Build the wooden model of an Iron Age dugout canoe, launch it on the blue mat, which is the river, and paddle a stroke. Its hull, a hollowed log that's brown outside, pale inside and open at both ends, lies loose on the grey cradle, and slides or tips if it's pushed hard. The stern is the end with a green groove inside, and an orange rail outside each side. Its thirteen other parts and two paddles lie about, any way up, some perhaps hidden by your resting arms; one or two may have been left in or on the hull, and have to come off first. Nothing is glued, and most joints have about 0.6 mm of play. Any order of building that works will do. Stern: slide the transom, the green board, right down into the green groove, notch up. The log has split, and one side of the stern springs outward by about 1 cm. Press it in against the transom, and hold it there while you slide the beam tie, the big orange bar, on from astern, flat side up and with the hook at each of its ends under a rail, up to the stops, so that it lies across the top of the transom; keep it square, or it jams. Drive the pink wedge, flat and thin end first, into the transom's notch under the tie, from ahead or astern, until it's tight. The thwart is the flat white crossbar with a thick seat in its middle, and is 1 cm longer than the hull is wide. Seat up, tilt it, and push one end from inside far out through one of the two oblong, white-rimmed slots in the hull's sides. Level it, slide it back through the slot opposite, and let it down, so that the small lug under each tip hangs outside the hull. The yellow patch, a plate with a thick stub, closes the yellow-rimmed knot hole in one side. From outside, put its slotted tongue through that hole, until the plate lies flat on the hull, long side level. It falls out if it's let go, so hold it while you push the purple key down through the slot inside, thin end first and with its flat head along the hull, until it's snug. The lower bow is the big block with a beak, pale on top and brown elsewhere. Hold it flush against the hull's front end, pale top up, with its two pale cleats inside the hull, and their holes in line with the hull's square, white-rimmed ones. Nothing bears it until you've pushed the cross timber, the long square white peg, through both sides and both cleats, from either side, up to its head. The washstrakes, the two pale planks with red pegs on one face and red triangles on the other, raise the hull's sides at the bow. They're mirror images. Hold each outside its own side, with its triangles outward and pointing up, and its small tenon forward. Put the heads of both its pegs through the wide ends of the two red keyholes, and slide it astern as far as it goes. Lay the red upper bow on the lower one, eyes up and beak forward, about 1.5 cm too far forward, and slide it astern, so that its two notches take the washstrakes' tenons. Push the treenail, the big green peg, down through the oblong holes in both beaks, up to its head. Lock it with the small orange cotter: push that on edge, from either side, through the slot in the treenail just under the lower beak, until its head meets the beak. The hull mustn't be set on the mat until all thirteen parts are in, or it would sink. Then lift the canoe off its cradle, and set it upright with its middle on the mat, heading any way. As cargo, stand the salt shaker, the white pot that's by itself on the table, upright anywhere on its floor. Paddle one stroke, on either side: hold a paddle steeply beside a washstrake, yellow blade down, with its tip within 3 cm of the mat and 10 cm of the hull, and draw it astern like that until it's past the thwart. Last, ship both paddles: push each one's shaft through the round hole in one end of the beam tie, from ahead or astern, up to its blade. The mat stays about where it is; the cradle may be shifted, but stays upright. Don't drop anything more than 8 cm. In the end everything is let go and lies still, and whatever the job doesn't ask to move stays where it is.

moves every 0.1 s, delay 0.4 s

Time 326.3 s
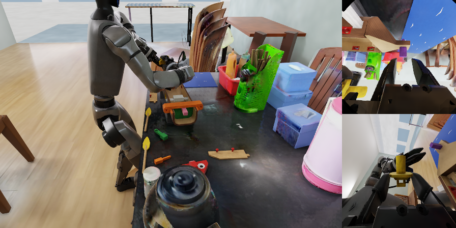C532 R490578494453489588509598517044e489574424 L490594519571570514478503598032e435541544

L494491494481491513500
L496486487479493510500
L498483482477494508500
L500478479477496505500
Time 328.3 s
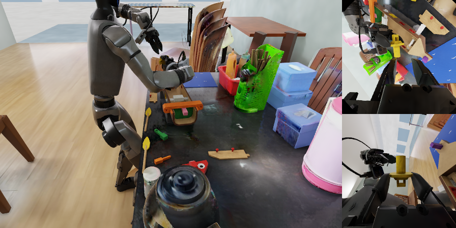C532 R490578494453488588509598518044e489575424 L488573503546579459453561564032e429529543

L502497499
L503495499
L503493500
L502496500
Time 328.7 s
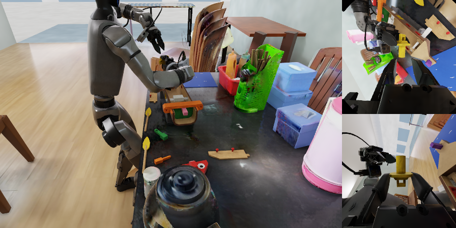C532 R490578494453488588509598518044e489575424 L489572501545576453449565556032e431530543

L501496500
L502496500
L502496500
L502497500
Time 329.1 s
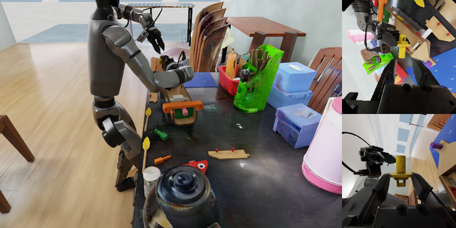C532 R490578494453488588509598518044e489575424 L490572501545575452449566556032e431531544

L501497500
L501497500
L501497500
L501497500
L501497500
L501497500
L501497499
L501498500
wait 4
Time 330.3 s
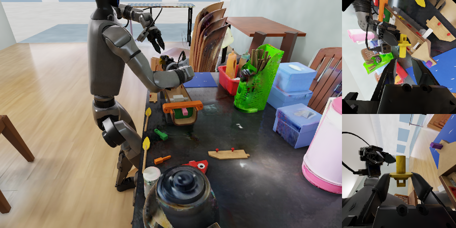C532 R490578494453488588509598518044e489575424 L490571501546575452449566555032e431531544

L504505497501501500500
L508510494
L507510495501501499500
L507510497
L506509497501501499500
L507509496
L506508497
